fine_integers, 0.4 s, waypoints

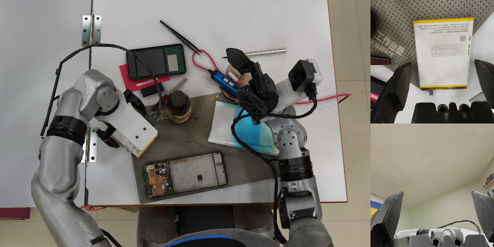R 312 -88 246, 29 53 80, 93 2 -36, 83. L 297 114 15, -23 -20 -95, -68 73 1, 77. Camera 88 27 905, 22 -3 -97, -14 -99 0
31164,-8802,24631,-6895,-1494,-13937,8333,29701,11446,1521,10371,-26442,1519,7713

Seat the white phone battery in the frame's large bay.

31164,-8804,24634,-6886,-1500,-13936,8400,29678,11398,1467,10338,-26435,1521,7433
